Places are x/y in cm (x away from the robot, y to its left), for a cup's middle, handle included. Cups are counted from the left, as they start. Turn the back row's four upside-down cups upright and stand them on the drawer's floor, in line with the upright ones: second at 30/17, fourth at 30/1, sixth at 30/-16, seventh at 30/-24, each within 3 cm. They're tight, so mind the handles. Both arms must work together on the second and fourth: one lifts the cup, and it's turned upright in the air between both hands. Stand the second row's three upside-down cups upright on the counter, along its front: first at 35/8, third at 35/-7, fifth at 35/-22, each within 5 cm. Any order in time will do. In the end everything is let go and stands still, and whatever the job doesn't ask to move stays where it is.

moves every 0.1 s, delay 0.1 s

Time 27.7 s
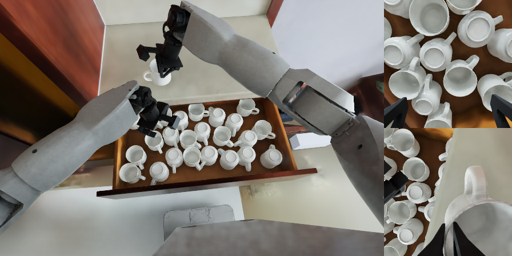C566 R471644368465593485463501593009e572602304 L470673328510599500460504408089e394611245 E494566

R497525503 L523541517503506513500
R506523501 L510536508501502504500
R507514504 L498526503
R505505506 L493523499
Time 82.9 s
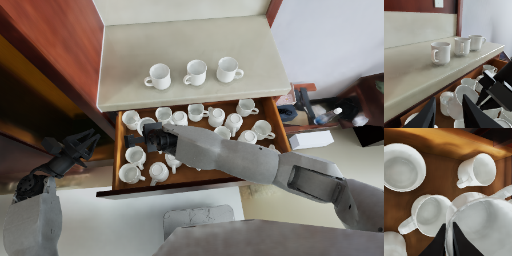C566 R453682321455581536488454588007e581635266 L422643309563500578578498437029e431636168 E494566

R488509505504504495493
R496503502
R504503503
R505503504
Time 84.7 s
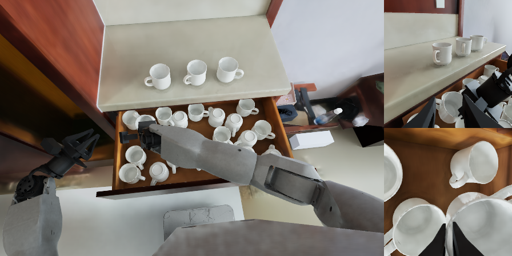C566 R449691330464583542491452587007e568636265 L422642309563500578578499437029e431636167 E494566

R492514510495503501493e478505488
R492515508495504502493
R492519505494503503493
R493516509494503504493
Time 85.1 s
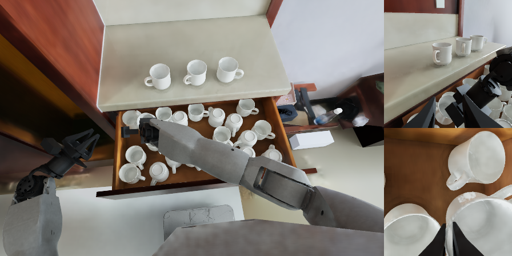C566 R448697335465585539496458590007e562637262 L422642309563500578578499437029e431636167 E494566

R494513514495502503493
R493512511495500502493
R492511510495498502493e485496504
R493510510496497502493e486495506
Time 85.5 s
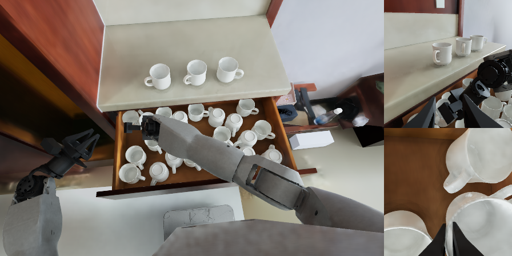C566 R447704340463587534500464593007e557636262 L422642309563500578578499437029e431636167 E494566

R494512510497496501493
R496511507498496499493
R496508505498497499493
R494502502499498500514
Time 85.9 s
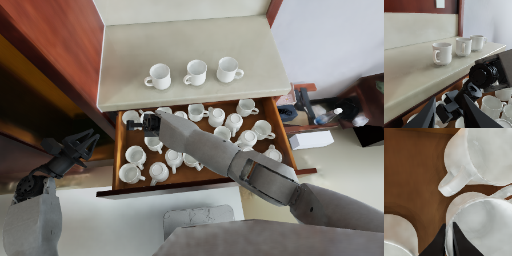C566 R447708343463588530496466594007e553635265 L422642309563500578578499437029e431636167 E494566

R495499499499499501507
R496499497499499501506
R498502495
R499504496
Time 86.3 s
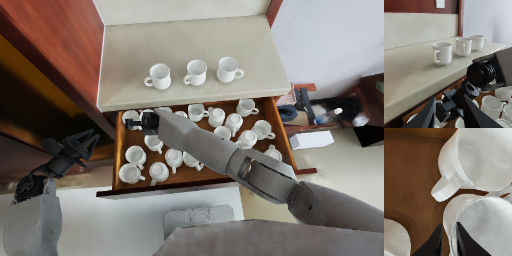C566 R446708345462587531495465594015e551634266 L422642309563500578578499437029e431636167 E494566

R499504495
R498500501501499500506
R498499507504498499506
R497498511506497499506
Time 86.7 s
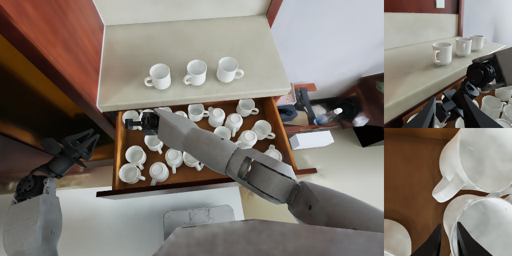C566 R446708345461587530495465594016e551634266 L422642309563500578578499437029e431636167 E494566

R497497511506497499500
R497497510506498500500
R497498509506498500500
R499500506503498499500
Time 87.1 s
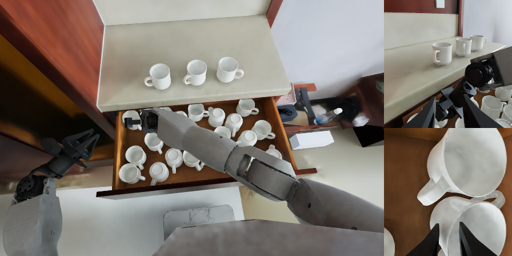C566 R444706349460585536492458590021e551633268 L422642309562500578578499438029e431636167 E494566

R500501503e501497506
R502492501
R505483500
R507477494
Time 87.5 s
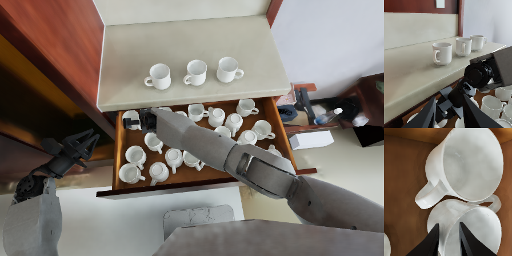C566 R443705349460584537489456589021e552632269 L422642309562500578578499438029e431636167 E494566

R507476490
R506474481
R505473474499501500500
R513467469497499504500
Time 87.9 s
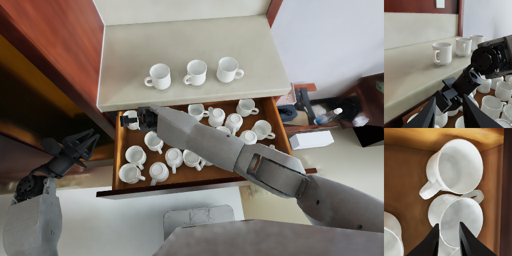C566 R445693344460584537490456589021e559633269 L422642309562500578578499438029e431636167 E494566

R522462469496498508500
R539462472494497514500e558515474 L508503503501505504500
R550465475491497519500e564515465 L516505506501509509500
R559472474489495523500 L528508510502515516500
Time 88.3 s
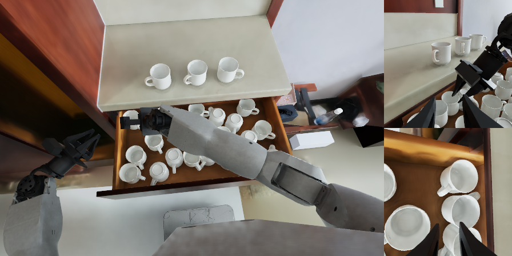C566 R451674334446579530493460592021e575637263 L424643309565502576576501435029e430636168 E494566

R564476472487493525500 L530508514503518521500
R567477476486493527500e567503454 L534509516504521525500
R569476480486493527500e560499454 L535509517505522526500
R569477482487493527500 L535509517506522527500
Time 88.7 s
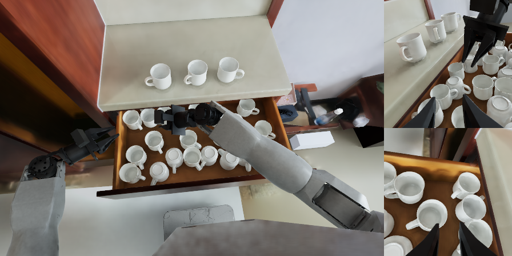C566 R472661326419558512496475597021e598639249 L438649314579521558553523419029e419634176 E494566

R565478481487493526500 L534508518506522527500
R562482483487494524500 L532509518506523527500
R559482485488494523500 L529507519506522525500
R536494491493497513500 L515502515505513516500
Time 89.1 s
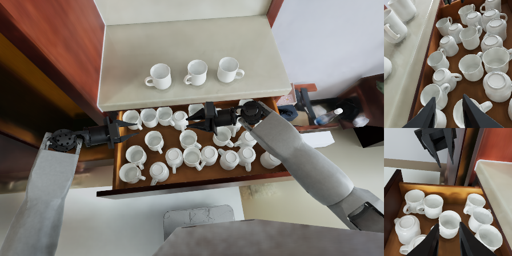C566 R497649321403523495493490599021e614637236 L454655319581548534514541410029e409632191 E494566

R529497494494499509500 L514502515504512515500
R514498495496499506500 L509505508502510511500
R522490495495498510500 L516508511503514515500
R516496497497498506500 L509503513504509512500
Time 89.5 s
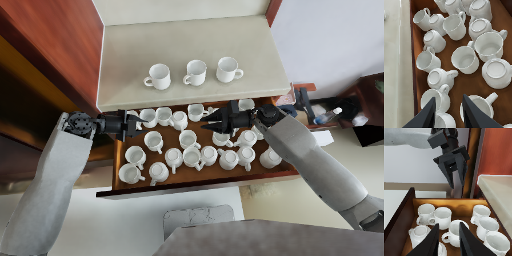C566 R507645318401508491491497600021e619636231 L460658322575563522489545411029e405631203 E494566

R516497498497499505500 L515506513504512515500
R509502499 L512503511503510510500
R510499497498499504500 L519505513504514513500
R508500499498500503500 L511502514504510511500
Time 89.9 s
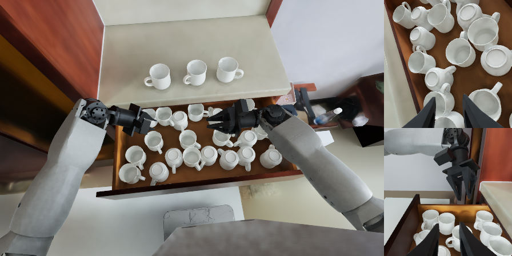C566 R512643318401502489489499599021e620635230 L466661325566574514469544416029e405630212 E494566

R505502500 L519506516504515517500
R502503499 L524509520505520521500
R501502500 L529514524506525526500e513493561
R501502500 L533511530507526526500e517491566
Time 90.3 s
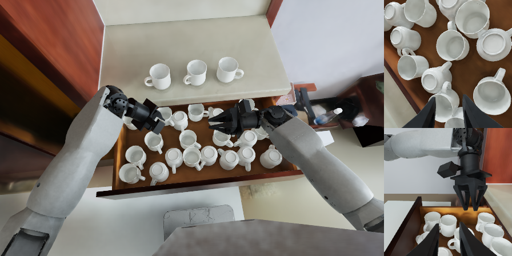C566 R514642317401499489489500599021e620635229 L473666329549587505441537428029e408630226 E494566

R501502500 L531516532506528529500e521488570
L531522534506530533500e529487572
L533534535506530531500e535489568
L534545535506529530500e541490563
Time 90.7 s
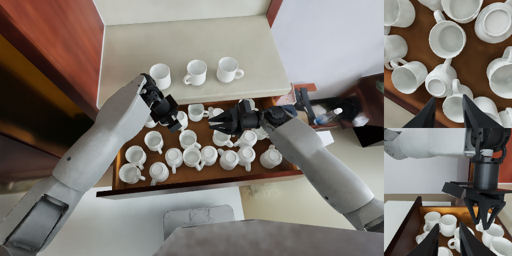C566 R514642317401499489489500599021e621635229 L482673335523597499416520449029e414627243 E494566

L524547528505521522500e533493546
L514543519503512513500e523496528
L504528509500503504500
L494519502
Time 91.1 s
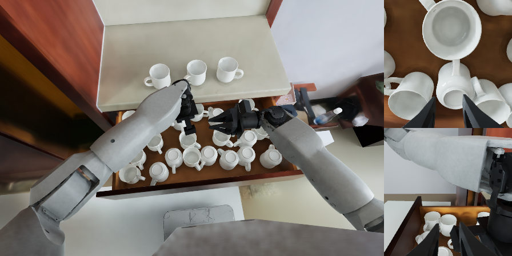C566 R514642317401499489489500599021e621635229 L493689342501600501404501471029e424626257 E494566

L492516501
L497513500
L498509498
L498505498e496498502
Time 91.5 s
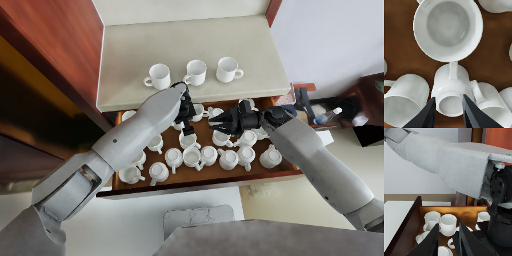C566 R514643317401499489489500599021e621635229 L490694343500600501405500470029e425626257 E494566

L498502499e496497502
L497500501
L496498504
L497499503
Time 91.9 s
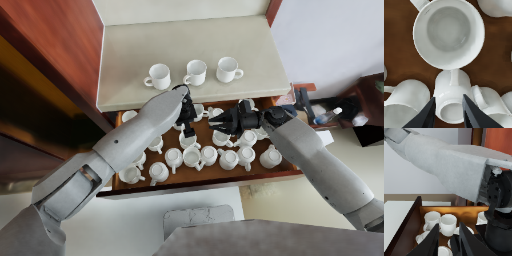C566 R514643317401499489489500599021e621635229 L491695342500600500404500471029e425626257 E494566

hold
hold
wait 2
L493508500500502500500
L487515500500503501500
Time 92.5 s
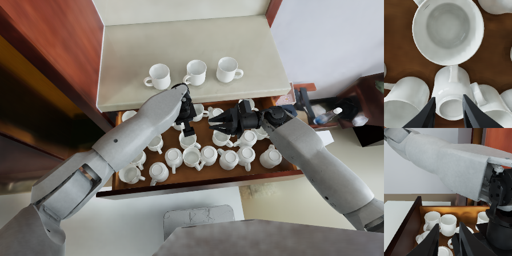C566 R514643317401499489489500599021e621635229 L491695343500600501404501471029e425626257 E494566

L489523499
L496527499
L503526499
L506525497
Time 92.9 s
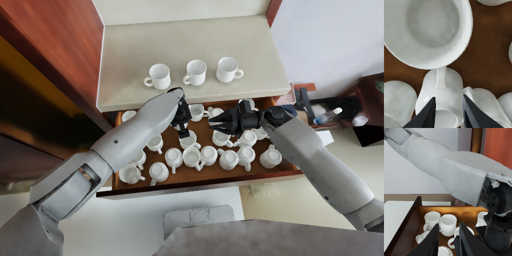C566 R514643317401499489489500599021e621635229 L485703344498600501404499471029e424626257 E494566

L506521497e505501502
L503518498e502500503
L500513500
L500508504
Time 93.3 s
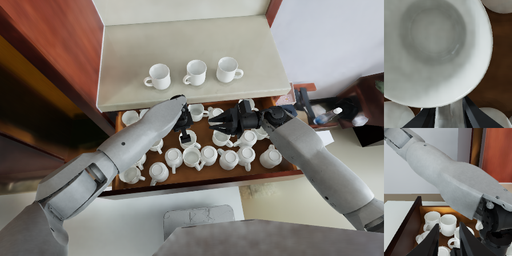C566 R514643317401499489489500599021e621635229 L487711342499600500404499473029e426626258 E494566

L502504503501500499471
L503502501501501499471
L501501499500501500484
L501500499500501500491
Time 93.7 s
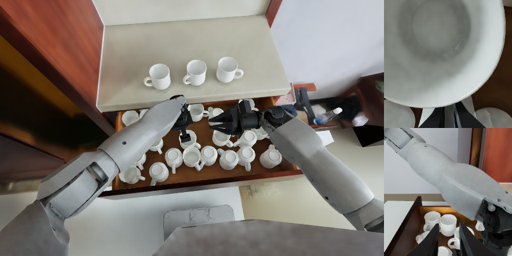C566 R514643317401499489489500599021e621635229 L487712343500600501404500472009e427626258 E494566

L501500499500500500491
L501501499500500500491
L500494501502503500491
L498487503503506500491
L500481502506510500491
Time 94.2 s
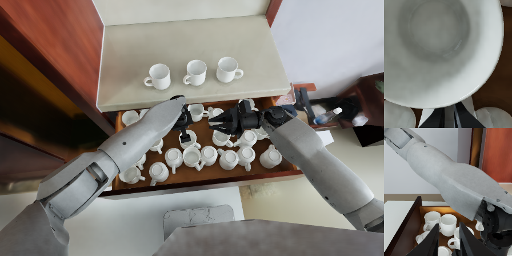C566 R514643317401499489489500599021e621635229 L488712343500600501403500475009e426626258 E494566

L498479503508511500491
L496478502508511501491
L496480499508510502491e475486501
L496481497508508502491e475486500
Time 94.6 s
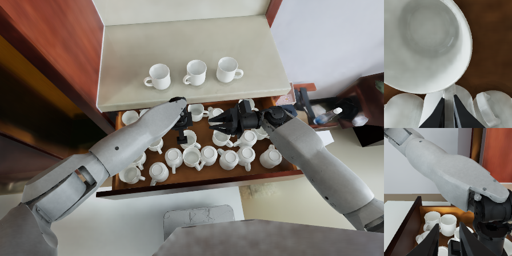C566 R514643317401499489489500599021e621635229 L488706342500599510401501490009e419624256 E494566

L495481499509506501491
L494481501509503501491
L496484497508503501491
L499485493507502501491
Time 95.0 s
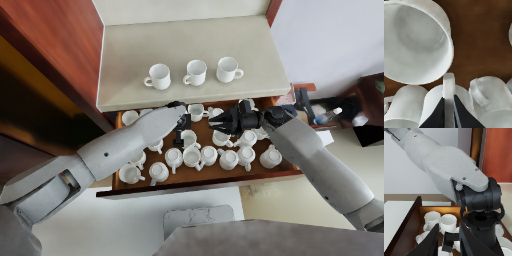C566 R514643317401499489489500599021e621635229 L486700340499598520400499498009e412620255 E494566

L499486493507501501491
L500486492507499500491
L500485491507498499491
L501483485508494498491
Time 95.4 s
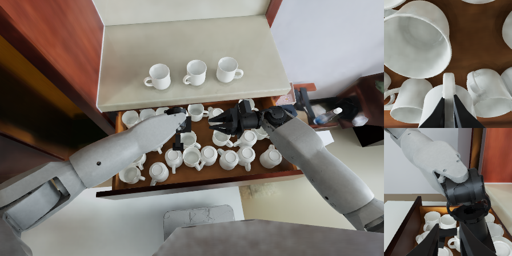C566 R514643317401499489489500599021e621635229 L486695337498596528400498499009e408619251 E494566

L502481479509490498491
L507478472505484493491
L512478465500480488491
L514474473491478483491
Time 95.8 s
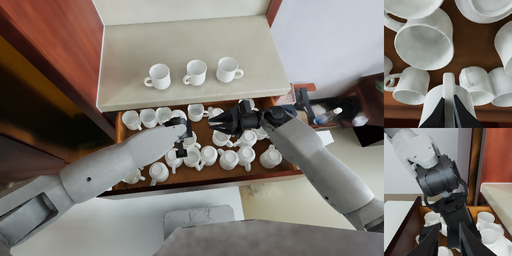C566 R514643317401499489489500599021e621635229 L487687328498593536402505481009e403621243 E494566

L515472482485479480491
L511471493482480478491
L509472497482481479491
L508475494480481479491
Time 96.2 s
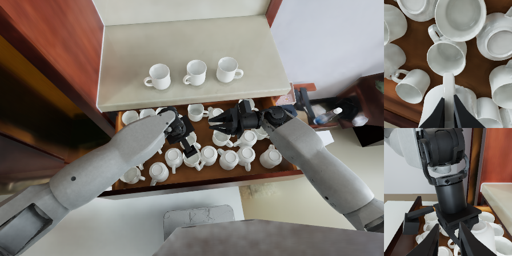C566 R514643317401499489489500599022e621635229 L491676321516597517417522450009e403623238 E494566

L507477495479481480491
L508476497479481480491
L509475499479482479491
R508502501502499502500 L508474500480482478491
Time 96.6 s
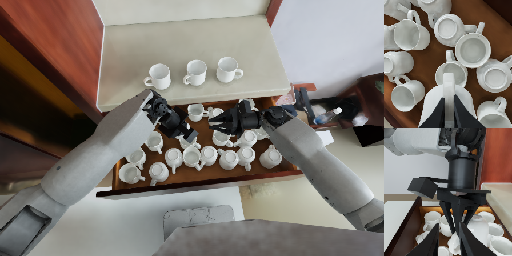C566 R514643317401499489489500599022e621635229 L494666320542591496441523423009e404624236 E494566

R517503502504499505500 L507474500479482479491
R530506505506499509506 L506475500478482479491
R539509504507499511506 L507475500478482479491
R549514504510499515510 L507475502479481478491e506509486
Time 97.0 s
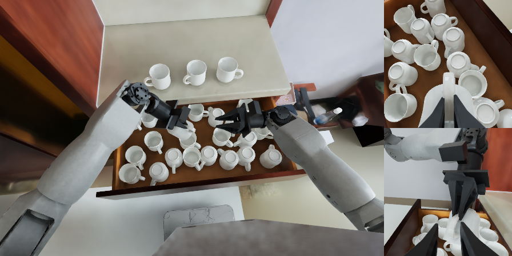C566 R522642318401490487488492599025e621635228 L496655320569571486469511406009e407628233 E494566

R555515504513499519507 L506475502479481478491e507510484
R532517500513499520505 L502476503478482479491
R503516493513499521500 L501476505478482479491
R465509486508498514500e472513505 L505476502478482478491
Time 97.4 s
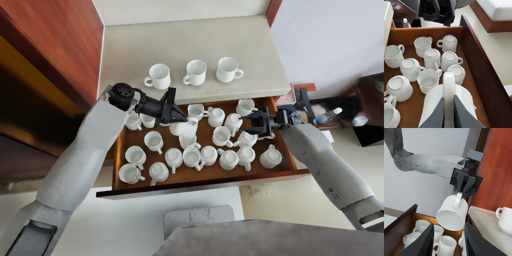C566 R540648319407468482491472595033e618636228 L496644323589544491496488401009e411632226 E494566

R443502487503499506500e477510502 L506474500478483478491
R450498487 L504478499481485480491
R465495494 L504481499484487482491
R475498495 L503486499489491487491
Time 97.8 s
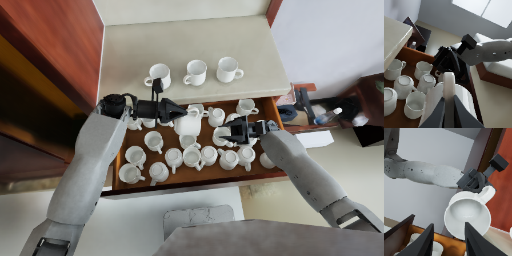C566 R522649313411461479492467594033e608641228 L496635325598518506512460409009e420638217 E494566

R482500495 L504489498492495490491
R490501497 L503492499496498495491
R496500499 L501493500499499497491
L500494499
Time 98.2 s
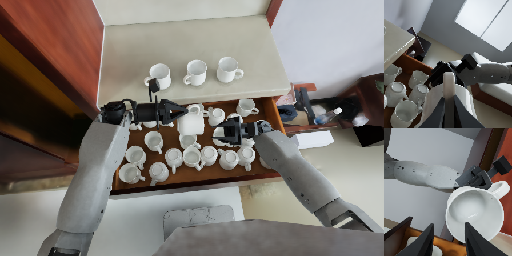C566 R517649312411460478492467594033e606642228 L497633325599509512515449415009e426641212 E494566

L500495499
L500495499
L501495499
L500496500
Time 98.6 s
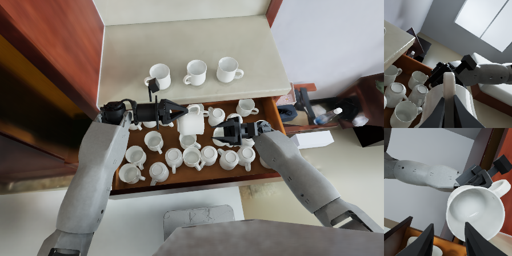C566 R517649312411461478492467594033e605642228 L497633325599509512514450415009e426641212 E494566

L500498500
hold
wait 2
R491498498
R483496497
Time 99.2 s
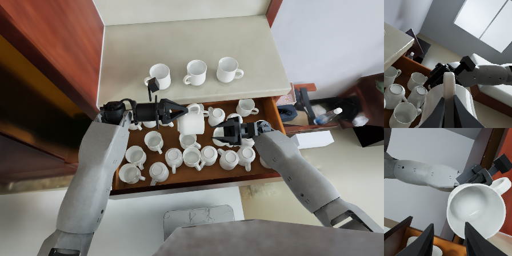C566 R516649312411461478492466594033e605642228 L497632325599508511514450415009e426641212 E494566

R475492495499500500500
R472491493
R477491494
R482494494 Le493498501
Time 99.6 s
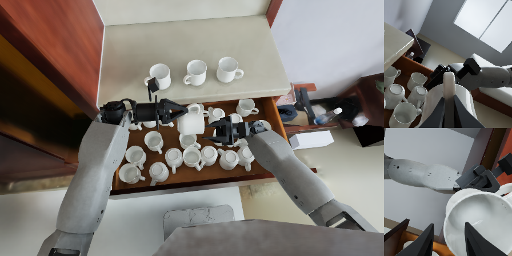C566 R508646311410461479492466594033e602643227 L497632325599508511514450415009e426641212 E494566

R488497496 Le492497501
R492498497
R496500498499500500467e493503495 L498502501
R499501499499500500467e494503495
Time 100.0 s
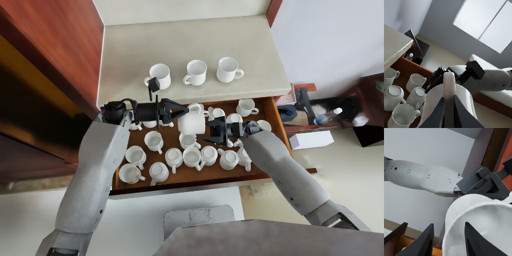C566 R503644310410461479492466594026e600644227 L498631325599507511513449415009e425641212 E494566

R499502498499500500480
R499502498499500500491
R500502498499500500491
R500502498499500500491
R501502499500500497491 L499501500501500498491
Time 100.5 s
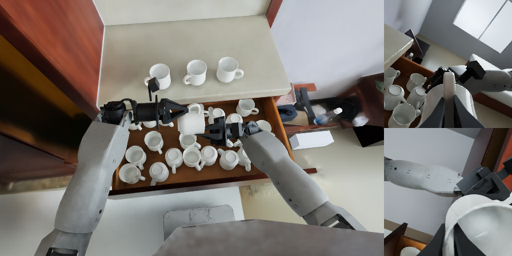C566 R503644310410461479493466594010e598644226 L497632324599507511513449415009e425641212 E494566

R502502499500500495491 L498501500501500495491
R502500500501500489491 L496502500501500490491
R502500500501499485491 L493504499501500486491
R503499500502499481491 L494504499502500481491
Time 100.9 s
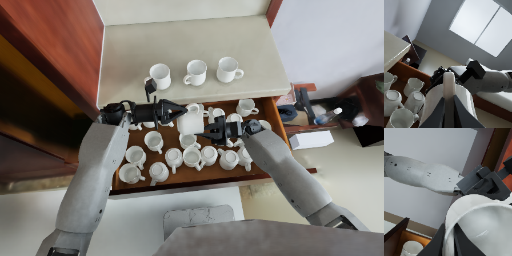C566 R502643310408467479491466594010e600644225 L496631324599501511510450414009e425641212 E494566

R503497501502500480491 L494505499502499480491
R502498500502500483491 L494503500502499482491
R502498500502500486491 L496503500501499486491
R501499500501500493491 L498503501500500493521
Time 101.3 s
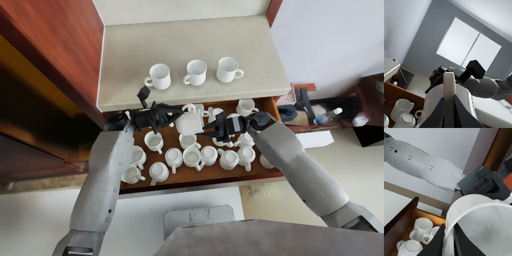C566 R503643310403494478481468593009e609641227 L493633324596474510496452412009e433644210 E494566

L499502501500500497521
L500502500500500500518
R501498502 L500503499
R501496501 L501503499
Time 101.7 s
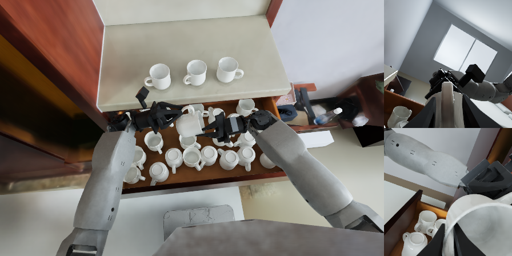C566 R503645309403500478479469593009e610640228 L493632324595469510494453412028e435644211 E494566

R500496502 L500504499
R500497502 L500503499
R506497502 L492505498
R512497503 L483508498
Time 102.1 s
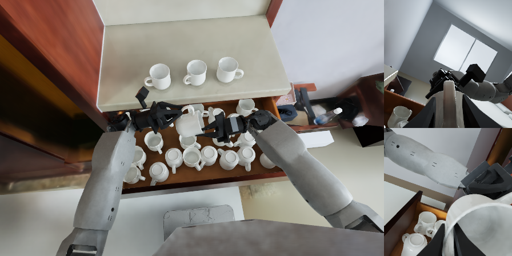C566 R503644309403499478479469593009e611640228 L493632324594469510494453412028e435644211 E494566

R516502505502503494491 L470514496500499502500
R517510506504507488491 L461518495501499503500e469491494
R503523507506511480491 L456518488509495510500e461487485
R489535506507513475491 L454519484516491516500
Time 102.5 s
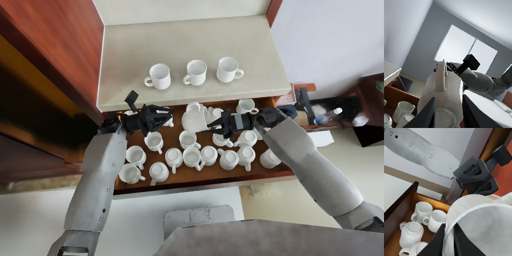C566 R508645313402511485483466592009e615638227 L482636323595470511496456410028e429642208 E494566

R478539507508514472491 L464514480520489519500
R472533507509515474491 L476513480520490519500
R473534512509516474491e478510500 L487509481518492517500e481489468
R473534514509516474491 L491507484515493514500e486491472
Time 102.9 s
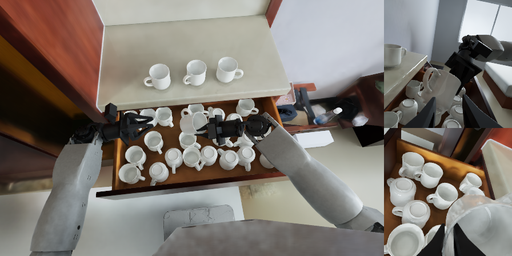C566 R501662316414549509487462592009e614638226 L468641317597491520519484403028e418638198 E494566

R473536516509516473491 L493505488510495510500
R473536517510516473491 L494503491507497507500
R476533520508514477491 L498502495503499503500
R479530521507513480491 L500501498
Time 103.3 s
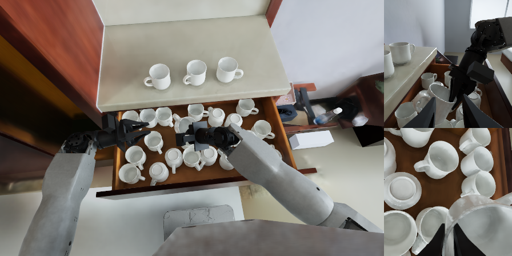C566 R492678320442575531491456589009e603642229 L466642313597499526526500403028e415636191 E494566

R486521520505509486491
R491514517504507491491
R496506511503503496491
R500502506502502498491
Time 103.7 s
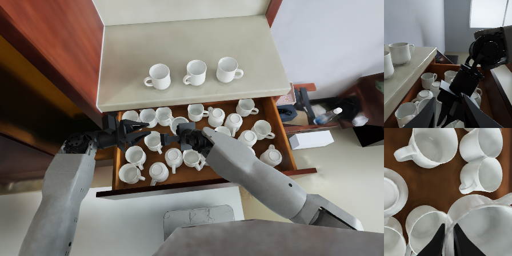C566 R486686326460582540492453588009e592644235 L466642313597499526526500403028e415635190 E494566

R500500502e496502497
R501500502
hold
hold
